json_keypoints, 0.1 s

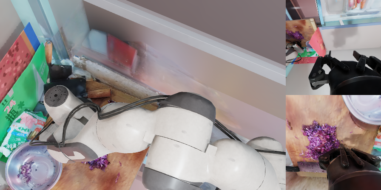R 596 -217 18, 0 0 -100, 100 5 0, 1. L 350 306 399, 50 2 -87, 2 100 3, 88. Camera 204 31 1250, 19 -37 -91, -89 -46 0
{"right": {"points": [596.5, -216.8, 137.8, 585.8, -217.6, 17.8, 606.3, -216.6, 17.7]}, "left": {"points": [289.9, 303.4, 502.5, 350.6, 359.8, 400.4, 348.8, 252.3, 396.7]}}

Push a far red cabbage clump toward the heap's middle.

{"right": {"points": [598.3, -217.7, 136.6, 587.7, -218.5, 16.6, 608.1, -217.4, 16.6]}}
